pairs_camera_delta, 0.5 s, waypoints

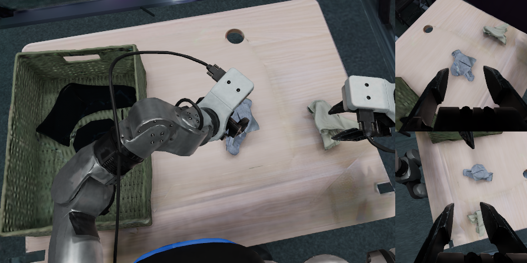R 233 -12 559, -56 26 78, 6 -94 35, 40. L 63 -37 616, 48 -21 85, 72 65 -24, 55. Camera 734, 0 -34 -94

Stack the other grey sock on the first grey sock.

R: position x=+0 y=+0 z=+0 rotation rx=-0.1 ry=+0.0 rz=-0.1 grip=+1 | L: position x=+1 y=-1 z=-3 rotation rx=+0.2 ry=+0.8 rz=-0.4 grip=+1
